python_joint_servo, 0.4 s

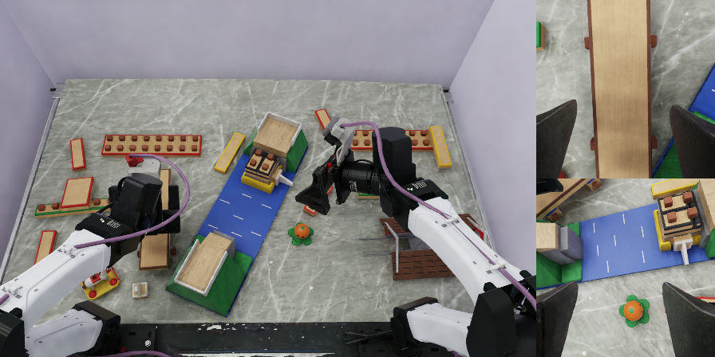R joints 16 68 44 -11 -42 -9, 276 -107 195, 41 82 -41, 82 -52 -23, 78. L joints -27 61 30 -20 -19 -20, 262 228 85, 70 1 -71, 2 -100 0, 86. Camera -189 9 974, 52 -4 -85, -2 -100 3
right.servo_j([0.288, 1.182, 0.772, -0.191, -0.729, -0.160])
right.gripper.move(0.078)
left.servo_j([-0.465, 1.072, 0.524, -0.346, -0.325, -0.356])
left.gripper.move(0.086)

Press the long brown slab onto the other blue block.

left.servo_j([-0.463, 1.087, 0.498, -0.292, -0.347, -0.376])
left.gripper.move(0.087)
